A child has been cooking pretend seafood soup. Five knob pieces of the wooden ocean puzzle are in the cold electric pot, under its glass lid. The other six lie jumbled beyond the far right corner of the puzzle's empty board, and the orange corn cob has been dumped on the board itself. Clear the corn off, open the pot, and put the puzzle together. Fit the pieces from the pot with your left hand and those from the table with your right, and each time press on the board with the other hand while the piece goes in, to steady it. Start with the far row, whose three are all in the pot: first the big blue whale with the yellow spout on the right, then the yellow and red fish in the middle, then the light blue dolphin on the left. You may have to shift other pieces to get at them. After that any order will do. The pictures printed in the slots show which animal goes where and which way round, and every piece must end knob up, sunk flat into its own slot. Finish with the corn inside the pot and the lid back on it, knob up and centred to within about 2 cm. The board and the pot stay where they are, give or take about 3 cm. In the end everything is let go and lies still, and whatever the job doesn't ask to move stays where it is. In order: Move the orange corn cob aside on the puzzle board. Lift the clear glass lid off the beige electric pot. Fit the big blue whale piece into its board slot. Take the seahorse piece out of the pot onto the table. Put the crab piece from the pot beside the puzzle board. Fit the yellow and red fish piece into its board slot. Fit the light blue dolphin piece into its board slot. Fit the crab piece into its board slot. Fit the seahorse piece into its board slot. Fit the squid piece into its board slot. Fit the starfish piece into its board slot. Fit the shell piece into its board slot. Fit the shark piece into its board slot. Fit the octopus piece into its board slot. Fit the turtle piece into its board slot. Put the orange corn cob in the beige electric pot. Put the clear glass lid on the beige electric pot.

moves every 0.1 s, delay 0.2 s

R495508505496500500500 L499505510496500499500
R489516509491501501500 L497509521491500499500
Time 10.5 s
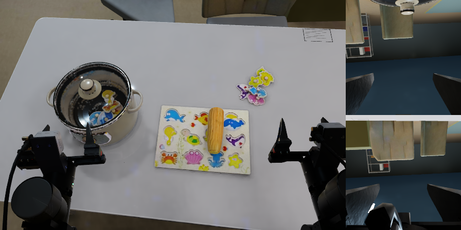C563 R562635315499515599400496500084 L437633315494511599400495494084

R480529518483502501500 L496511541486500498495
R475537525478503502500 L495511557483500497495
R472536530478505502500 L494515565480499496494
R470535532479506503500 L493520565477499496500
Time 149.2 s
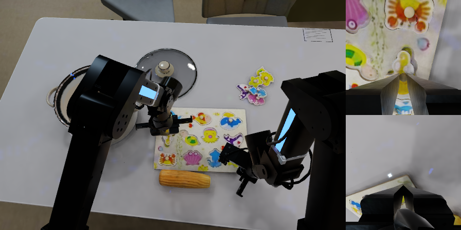C563 R544710311490595530445520419000 L484710340505600502400505493011

R505506486494500498500 L495506495
R504505486494500498500 L495506495
R505505486494500498500 L495506495
R505506486495499498500 L495505494498499502490
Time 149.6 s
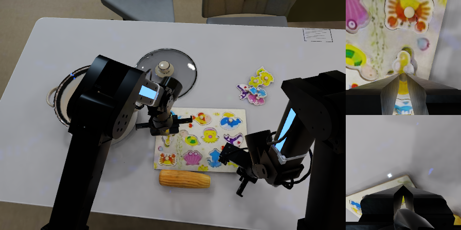C563 R544710311490595529445519419000 L484710340505600502400505493011

R505506486495499498500 L496503492497499502490
R504505487495500498500 L494504490497499502490
R504505487494500498500 L492505488496499503490
R505505486494500498500 L492505489497499502490
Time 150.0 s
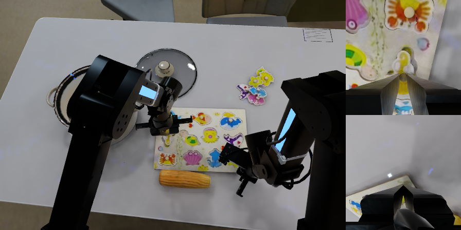C563 R544710311490595530445520419000 L484710340505600502400505493011

R505505486494499498500 L492505489497499503490
R505506486495499498500 L492504489497499503490
R505506486495500498500 L491504489497499503490
R504505487495500498500 L490505488496499503490
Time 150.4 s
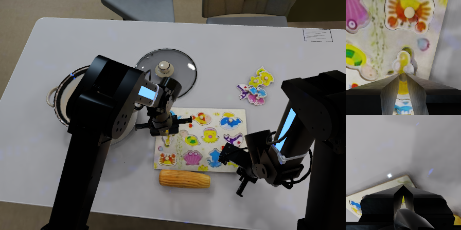C563 R544710311490595530445519419000 L484710340506600503400506493011

R505505486494500498500 L490505488496499503490
R505505486494500498500 L489505488496499504490
R505506486494500498500 L489505488497500504490
R505506486494500498500 L488505487497500504490
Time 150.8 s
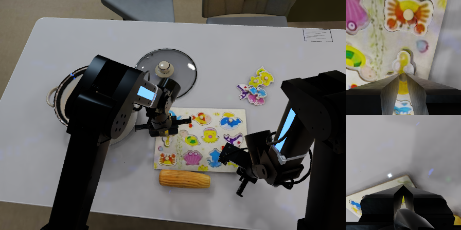C563 R544710311490595530445520419000 L484710340506600503401506492011

R505505486494500498500 L488505487496500504490
R505505486494500498500 L492504492497500504490
R505506486494500498500 L494504495498500504490
R505506486495500498500 L495504496498500503490
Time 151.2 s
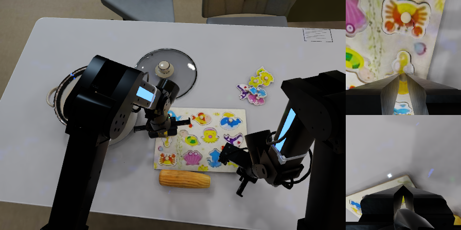C563 R544710311490595529445519419000 L483710339507600503401507492011

R505505486495500498500 L496504497499500503490
R505505487495500498500 L498504499
R505505486494500498500 L499504500500500502490
R505505486494500498500 L499504500
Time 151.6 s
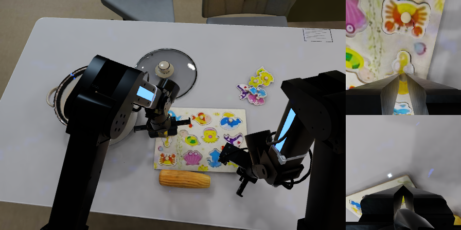C563 R544710311490595530445520419000 L483710339506600502400506492011

R505506486494500498500 L499504499
R505506486495500498500 L499504499
R505505486494500498500 L499504499
R504505487495500498500 L499504499
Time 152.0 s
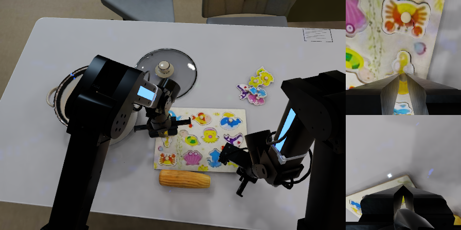C563 R544710311490595530445520419000 L483710339505600501400505492011

R505506486494500498500 L499504499
R505505487495500498500 L498504499
R504505486494500498500 L499504499
R505505486494500498500 L498503500
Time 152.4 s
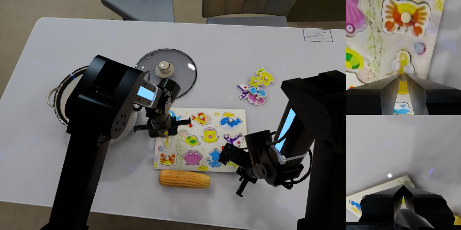C563 R544710311490595530445520419000 L483710339505600501400505492011

R505506486494500498500 L497502500
R505506486495500498500 L495502501
R505505486495500498500 L494502503
R504505487495500498500 L493502503
R505505486494500498500 L493502503
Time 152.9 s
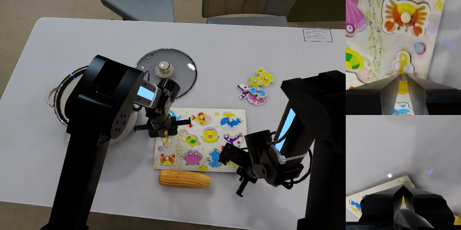C563 R544710311490595530445520419000 L483710339506600501400506493011

R505506486494500498500 L494501503
R505506486494500498500 L493501503
R505505486494500498500 L492501503501499503490
R505505486494500498500 L491501504501499503490
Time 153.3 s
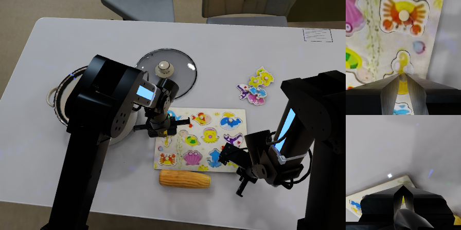C563 R544710311491595530445520419000 L483711339506600501400506493011

R505506486494500498500 L491501505501499503490
R505506486495500498500 L490501505501499503490
R505505486495500498500 L489501506501499504490
R504505487495500498500 L489501507502499504490
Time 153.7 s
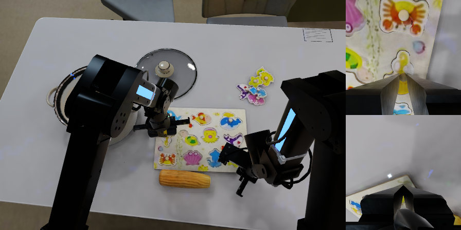C563 R544710311491595530445520419000 L483711339507600500400507494011

R505506486494500498500 L491502504502499504490
R505505486494500498500 L494502502502499503490
R505505486494500498500 L496502500502499503490
R505506486494500498500 L498503498501499503490
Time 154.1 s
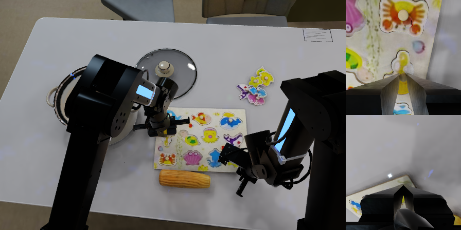C563 R544710311491595530445520419000 L483711339507600500400507494011

R505506486494500499500 L500503496
R505505486494500499500 L500502496
R504505486495499498500 L500502496
R504506486495499498500 L500502496
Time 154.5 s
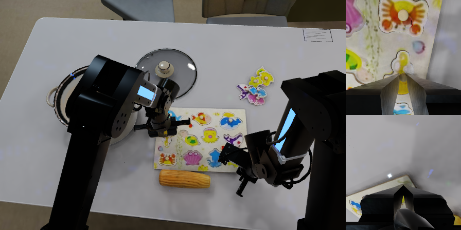C563 R544710311490595529445519419000 L483711339505600501400505494011

R505505486495500498500 L500502496
R504505486494500498500 L500502496
R504506486494500498500 L499502496
R505506486494500498500 L499502496
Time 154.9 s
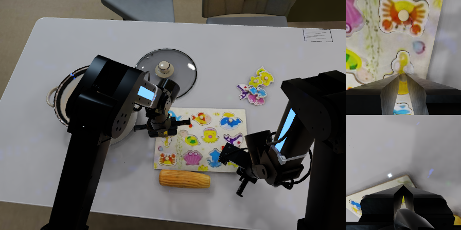C563 R544710311490595530445520419000 L483711339505600502400505494011

R505505486494500498500 L500502496
R504505487494500498500 L500502496
R505506486494500498500 L499502497
R505506486495500498500 L499502497
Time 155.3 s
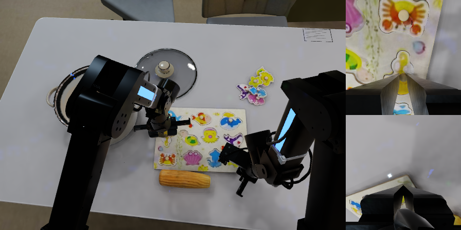C563 R544710311490595529445519419000 L483711339505600502400505494011

R504505486495500498500 L499502497
R504505487495500498500 L499502497
R505506486494500498500 L499502497
R505505486494500498500 L499502497
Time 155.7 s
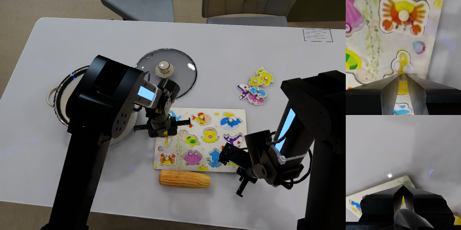C563 R544710311491595530445520419000 L483711339505600502400505494011

R505505486494499498500 L499502497
R502502493497500499500 L499501499500500500514
R500499499500500500500 L500499501500501500507
R501493499 L501498501500501500510
R501486498 L501496503
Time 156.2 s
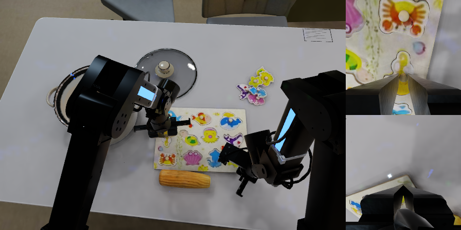C563 R544710311491595529445520419000 L483711338505600501400505494019

R501483506500503501514 L500491502501500500507
R502484512500506501505 L500486502501500500505
R509487531497520503500 L501480503501500500505
R515487548495532504500 L501478503
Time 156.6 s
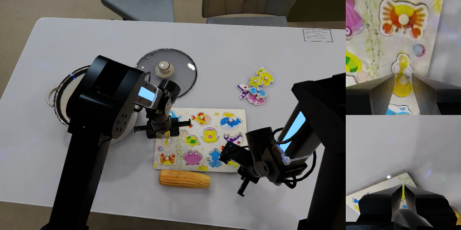C563 R544705311492596527442518420007 L483710338505600501400505494026

R520489561494542505510 L502479501501497499500
R521494562493546505511 L503481499501494498500
R523496562493549505512 L514479491501480494490
R523495563495550504507 L523476485501467490490
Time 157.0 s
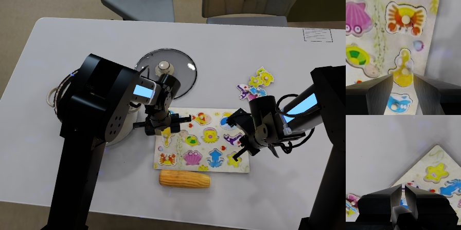C563 R550702331497597524415511448008 L484704338505600502400505493028

R523495563496550503509 L532476482501456486484
R523495563497550502506 L536477481500450484489
R523496560498548501509 L524484486498447482486
R522498557499547501506 L510491494496446481491
